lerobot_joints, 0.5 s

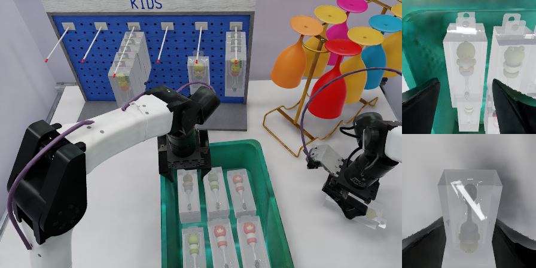R joints -4 90 54 -52 -11 -63, 251 -319 54, 8 18 -98, 86 -51 -3, 48. L joints -37 113 93 -60 -9 -43, 307 70 96, 23 3 -97, 11 -99 -1, 66. Camera -122 -4 751, 65 5 -76, 2 -100 -4
{"right_j1.pos": -4.0, "right_j2.pos": 89.7, "right_j3.pos": 54.5, "right_j4.pos": -51.9, "right_j5.pos": -11.1, "right_j6.pos": -62.6, "right_grip.pos": 54, "left_j1.pos": -37.0, "left_j2.pos": 112.8, "left_j3.pos": 92.9, "left_j4.pos": -59.9, "left_j5.pos": -9.4, "left_j6.pos": -43.0, "left_grip.pos": 73}

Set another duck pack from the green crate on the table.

{"right_j1.pos": -4.9, "right_j2.pos": 91.0, "right_j3.pos": 51.5, "right_j4.pos": -46.7, "right_j5.pos": -12.9, "right_j6.pos": -64.3, "right_grip.pos": 39, "left_j1.pos": -36.9, "left_j2.pos": 113.0, "left_j3.pos": 93.1, "left_j4.pos": -60.8, "left_j5.pos": -9.4, "left_j6.pos": -42.9, "left_grip.pos": 73}
